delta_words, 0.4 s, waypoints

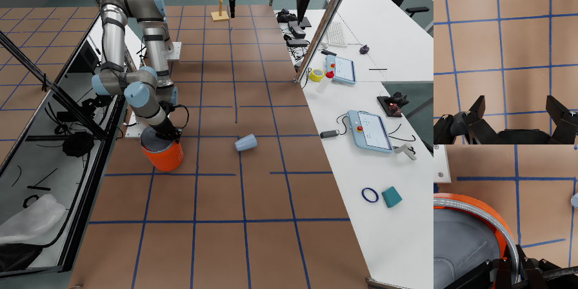R -196 724 437, 24 97 -2, 97 -24 -4, 10. L 101 564 1280, 13 99 -1, -5 -1 -100, 89. Camera 911, 0 87 50, 100 0 0

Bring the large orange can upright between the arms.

R right 3 up 21 away 6 cw 1 close 10
